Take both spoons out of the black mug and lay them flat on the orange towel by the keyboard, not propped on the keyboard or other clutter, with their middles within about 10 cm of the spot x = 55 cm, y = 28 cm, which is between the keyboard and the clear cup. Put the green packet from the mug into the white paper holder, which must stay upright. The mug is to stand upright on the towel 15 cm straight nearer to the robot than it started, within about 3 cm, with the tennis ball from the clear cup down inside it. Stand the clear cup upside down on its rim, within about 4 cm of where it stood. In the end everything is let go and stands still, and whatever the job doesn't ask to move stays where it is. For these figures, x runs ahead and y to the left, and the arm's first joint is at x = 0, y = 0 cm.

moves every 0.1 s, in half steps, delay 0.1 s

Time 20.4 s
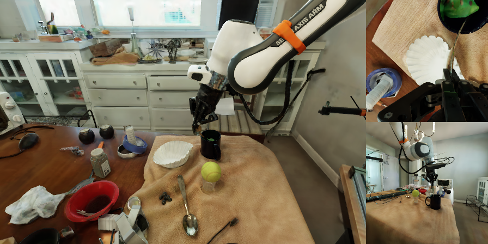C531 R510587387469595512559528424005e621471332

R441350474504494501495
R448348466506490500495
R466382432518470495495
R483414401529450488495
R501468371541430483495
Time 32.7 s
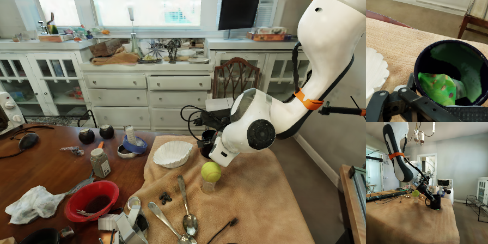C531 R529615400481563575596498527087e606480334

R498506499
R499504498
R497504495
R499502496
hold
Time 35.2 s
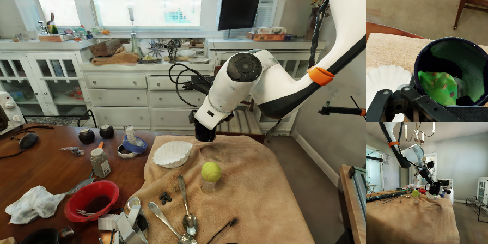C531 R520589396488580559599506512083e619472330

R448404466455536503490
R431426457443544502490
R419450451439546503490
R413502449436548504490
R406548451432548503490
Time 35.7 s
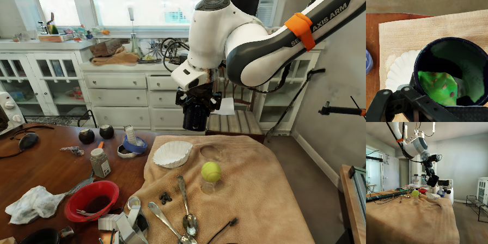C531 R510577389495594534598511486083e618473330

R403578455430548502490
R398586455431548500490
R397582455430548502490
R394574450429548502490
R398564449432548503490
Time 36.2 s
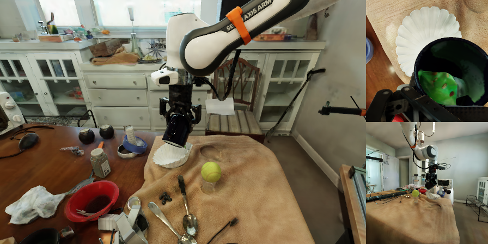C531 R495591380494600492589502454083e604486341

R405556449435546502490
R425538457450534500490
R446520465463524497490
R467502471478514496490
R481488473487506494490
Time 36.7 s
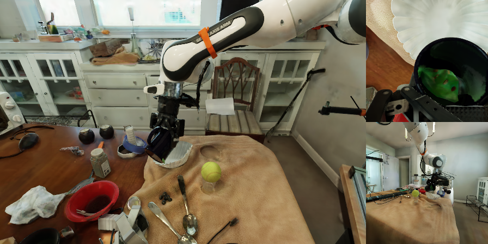C531 R482603376485592464577488437083e595501352

R489480474492504493490
R495480474493502494490
R499482477493502494490
R501486475493500494490
R500490479495500494490
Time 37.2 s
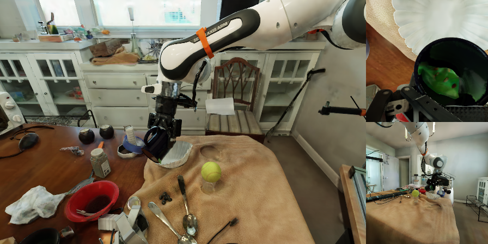C531 R480601374485591461575485436083e594503353

R498494487
R498498493
hold
hold
R501504502
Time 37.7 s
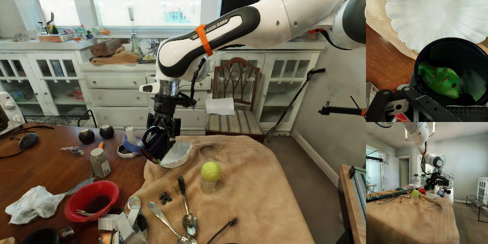C531 R480600372486591460575483436083e594504352

R501502502
hold
hold
hold
hold
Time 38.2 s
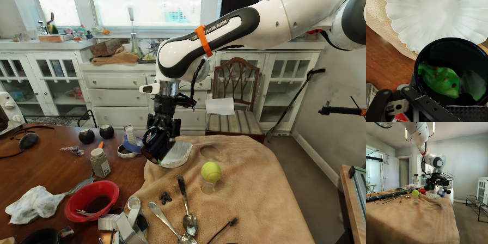C531 R480601372487591460575483436083e593504352

hold
R502500501497500503490
R501502502494500505490
R505508506481500515490
R508516509470498524490
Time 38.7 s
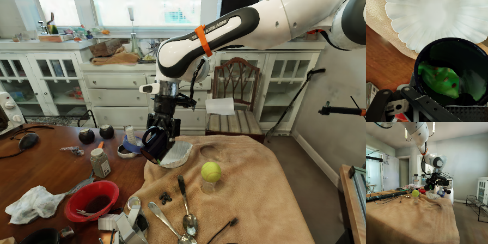C531 R480601372486590459575482436083e594504353

R511524514458498536490
R514528517451500540490
R512526516453500540490
R509522511455500539490
R508512502460498536490
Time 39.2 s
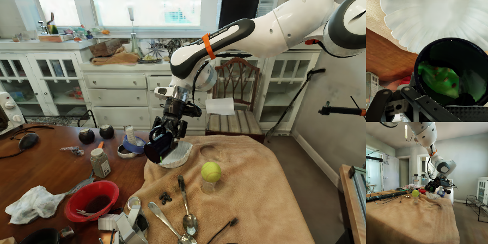C531 R482605375470573438578481440083e598509363

R505504497461498534490
R503496497464498531490
R502490499467498528490
R501486502469498526490
R501484504471498527490
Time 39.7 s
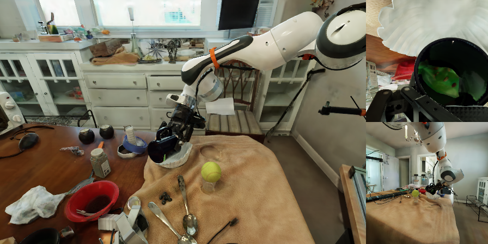C531 R484608377459552425580481443083e603518372

R498482501474498526490
R496480499474498524490
R488476490480498519490
R483470480485498514490
R477464472490498512490
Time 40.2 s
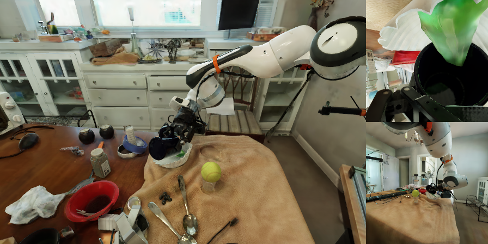C531 R484607377455537419582483446083e605525376

R475460465493498508490
R475458464496498507490
R475462464
R477466464
R479468467
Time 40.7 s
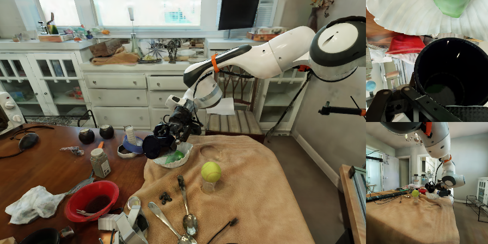C531 R479602372454533417584484447083e604525375

R483472474
R487478481
R493484489
R496488493
R497492495
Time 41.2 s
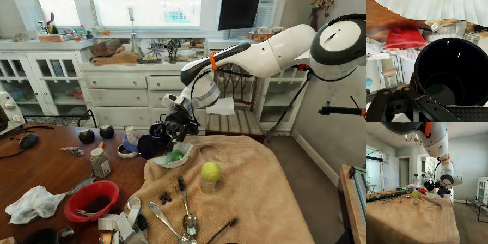C531 R477599369455532417584485448083e603524374

R498492493
R500492494
R502494492
R506496495
R507498498
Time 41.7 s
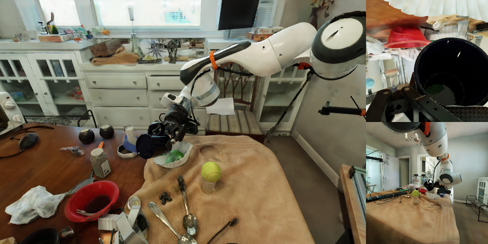C531 R476598368454533418583485447083e603523374

R506498502
R505500504
hold
hold
hold
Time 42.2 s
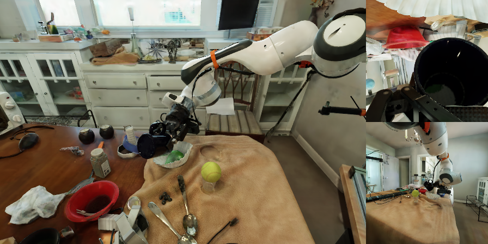C531 R477598368454533418583484447083e604522374

R497500497
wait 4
R498496501
R498488501
R506470502511498499490
R516452503521496498490
R536450504545490495490
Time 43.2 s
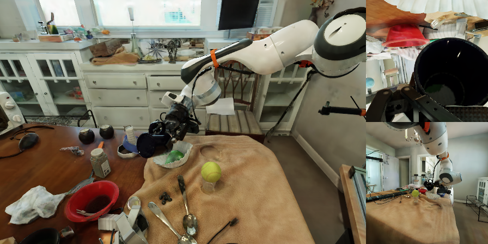C531 R477596368454533418583485447083e604520373

R559454505565484490490
R579464507584480485490
R591472510592478484490
R597478512597478483490
R599480512597478483490
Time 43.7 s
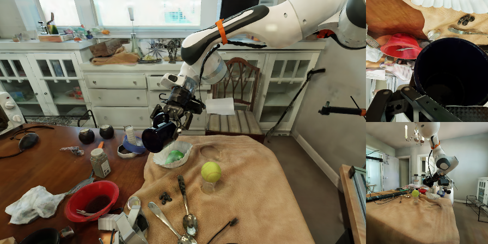C531 R483588369462564433588501452083e608500364

R598480514596480485490
R599478519596480485490
R598474521596482487490
R596468522596484487490
R604472522593484488490
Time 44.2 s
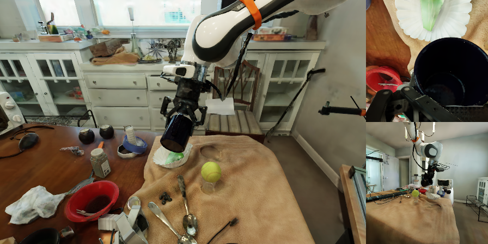C531 R497585370477594475594516471083e615479344

R613476521590484491490
R633490523586484492490
R650502523581484495490
R661510520576484496490
R666512518574484497490
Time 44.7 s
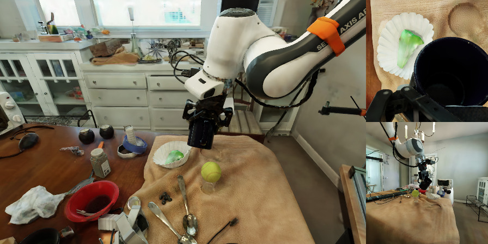C531 R519586375485595527598517493083e627468327

R664512515571484498490
R659508512571482498490
R653506512571482500490
R649504517571482500490
R621514521563488500490
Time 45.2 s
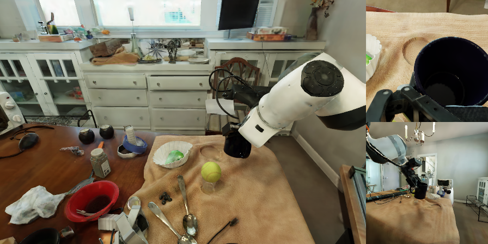C531 R550594376485576563599510511083e638464316

R589524522551490503490
R542538519536492504490
R506550516523494507490
R481544513513496506490
R469536514507498506490
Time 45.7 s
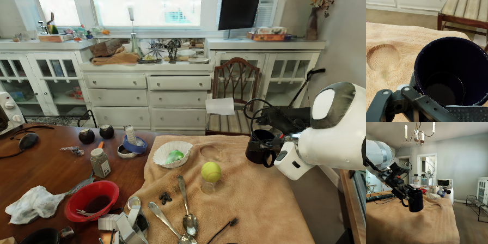C531 R569602378484559579598504518083e639464314

R463518514507498506490
R460504515506496508490
R460494515506496508490
R463490514506496508490
R464490514507498506490
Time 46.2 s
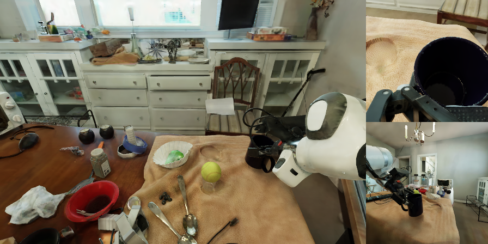C531 R569607377484559579598504517083e633465319

R466490515507498506490
R469492512505498506490
R479498506
R489500503
R498502499
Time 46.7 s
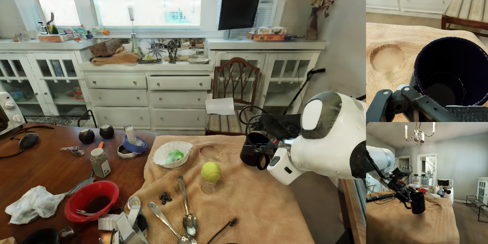C531 R565606379481557580598506519083e632465320

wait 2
R502496499
R502496499
R502496499
R502496499
R502496499
R502496499
R502496499
R502500499
R504502499
R504512499
R504524499
R502530501
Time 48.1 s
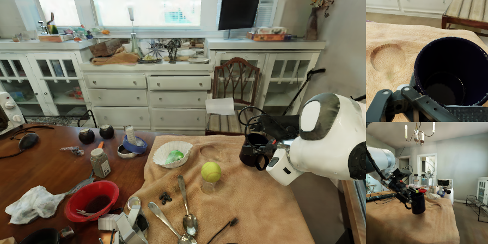C531 R564606379481557580598506519083e631466321

R501536498
R499534498
R496528499
R492520500
R490514499
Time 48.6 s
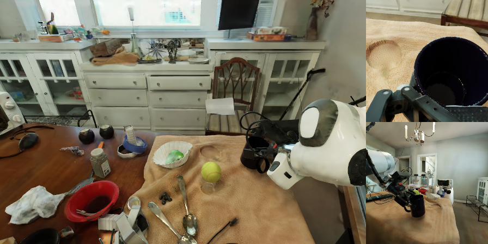C531 R566610379481556581598506518083e628467323

R490510499
R492510500
R492510500
R494510500
R496508501500500500514
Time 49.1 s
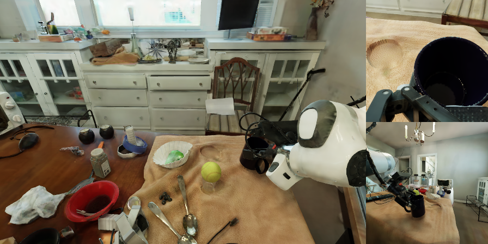C531 R565610379481556580598506519083e627467324

R498504501500500500505
R499502502500500500505
hold
R505504497
R507506496
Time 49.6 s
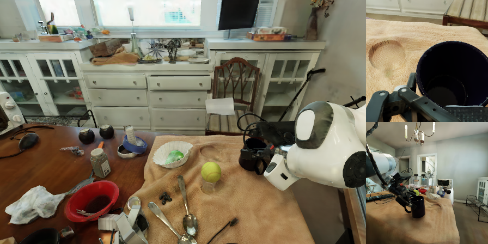C531 R564610380481556581598507519087e626468325

R507506496
R507504496
R507504496
R507504498
R505502497
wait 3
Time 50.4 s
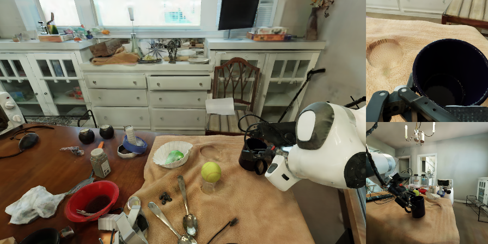C531 R565611379481556581598506519087e626468325

hold
R499498496
R500496494
R503486482
R507476471
R512464458
R515450448
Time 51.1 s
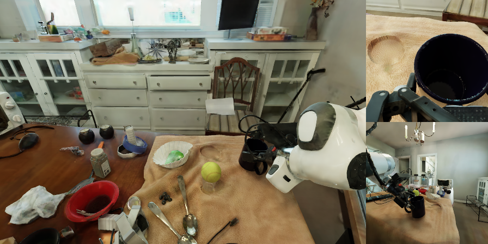C531 R565611377481557580598507519087e627467323

R515434442
R513420441501500498500
R491396445488506499500
R470376454475510499500
R438360463460516501500
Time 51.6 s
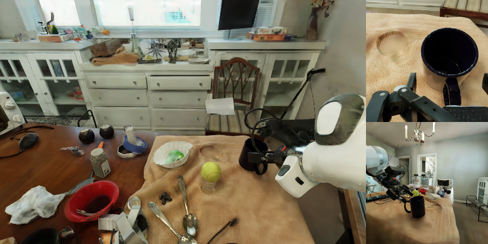C531 R565602366484562577599507514087e638464313

R413354470449520502500
R390392471437524502500
R374440467427528501500
R361504463417530498500
R350554464410534494500
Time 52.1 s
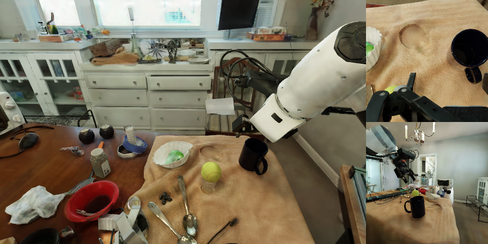C531 R549580358492585552599514493087e651463306

R351582466413532491500
R357592468417530490500
R388576475438520490500
R418554480457510489500
R452530486476502491500
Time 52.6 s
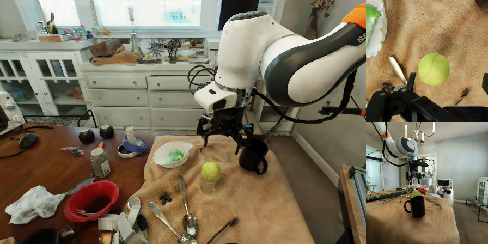C531 R525592353497600506594505466087e629466321

R474510488485498494500
R488500490491496495500
R497496491493496496500
R498496491493496494500
R501496490493496494500
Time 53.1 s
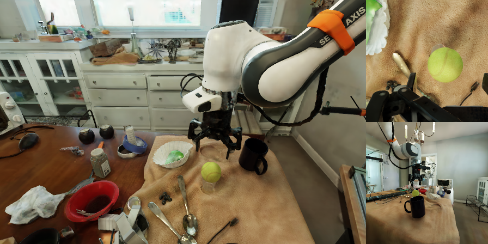C531 R522593353498600502594503465087e623469324

R498498491495496496500
R497500495
R499504498
R499504502
R499502502
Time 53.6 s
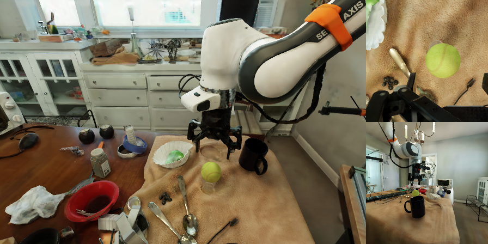C531 R522593351500600500594500467087e623469324

R501500504
hold
hold
hold
hold
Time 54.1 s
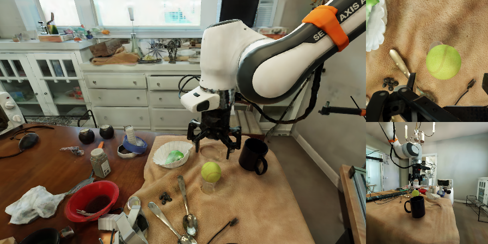C531 R522593352500600499594500467087e622469325

hold
R501504498
R502508499
R502528499
R504546499
R502564499
R500576500
R497574503
R498568506
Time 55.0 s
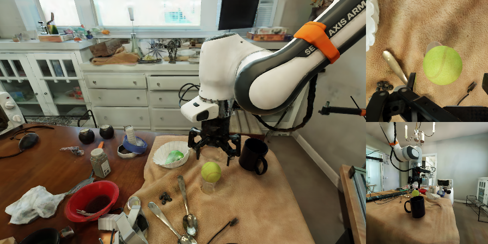C531 R523602350502600497594497467087e618471326

R498550508505500504500
R497534510505500504500
R497520510505502504500
R497510512507502506500
R497506512507502506460
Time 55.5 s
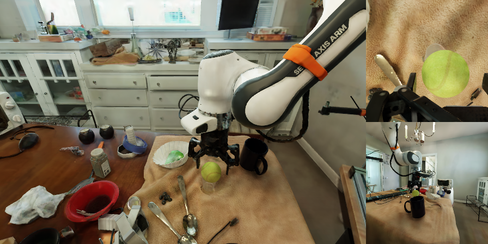C531 R523608350502600497595497468087e615473328

R497504512507502506460
R499506510507502504460
R500506506505502504460
R503504503504502501460
R504504499502500501460
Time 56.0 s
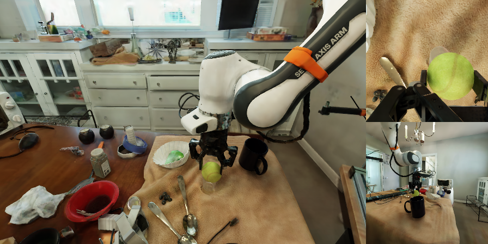C531 R522608351500600499594499467061e615473328

R504502499502500501460
R505502497500500500460
R505502497
R504502499
R504502499
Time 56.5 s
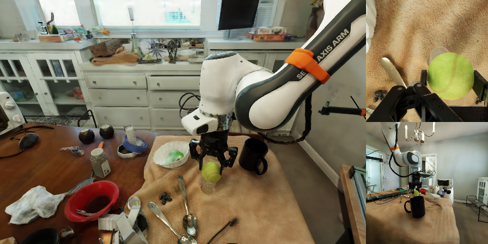C531 R522608351499600500594500467061e615473328

R504502499
R504502499
R504502499
R504500499
R502494499
R502488499
R506458500
R512430503
R542406519502500501490
R570386531503498503490
R609384549507498506490
